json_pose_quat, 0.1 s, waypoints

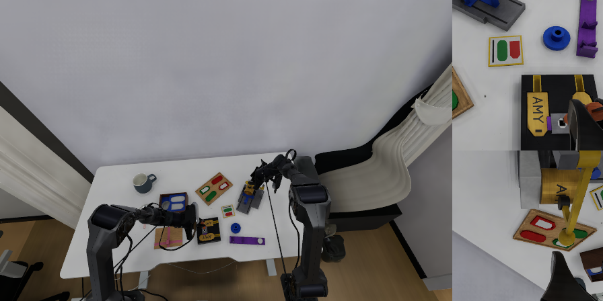R 449 -216 179, 23 45 -86, -89 46 0, 34. L 283 33 118, 4 -70 -71, -100 -7 1, 12. Camera -44 -66 1058, 61 -4 -79, -9 -100 -2
{"right": {"position": [0.449, -0.216, 0.179], "rotation": [0.222, -0.500, 0.826, 0.137], "gripper": 0.034}, "left": {"position": [0.283, 0.033, 0.118], "rotation": [0.262, 0.677, -0.630, 0.277], "gripper": 0.012}}

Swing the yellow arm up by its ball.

{"right": {"position": [0.450, -0.217, 0.178], "rotation": [0.225, -0.496, 0.828, 0.135], "gripper": 0.035}, "left": {"position": [0.282, 0.033, 0.107], "rotation": [0.257, 0.675, -0.638, 0.268], "gripper": 0.000}}
